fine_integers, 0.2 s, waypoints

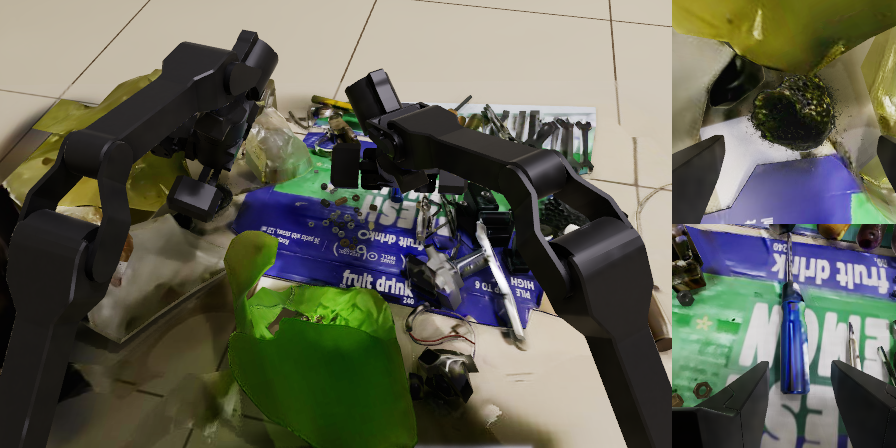R 549 -81 59, 63 -7 -78, -10 -99 1, 32. L 514 191 94, 34 29 -90, 93 -27 26, 78. Camera -140 -9 699, 68 2 -73, 1 -100 -2
54896,-8073,5901,29150,-1395,10356,3163,51407,19055,9395,-23879,-18850,-7148,7792

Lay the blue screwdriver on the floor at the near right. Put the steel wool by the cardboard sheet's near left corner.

56928,-8229,3202,29152,-1415,10452,3248,53125,19637,4848,-23859,-18898,-7112,7774
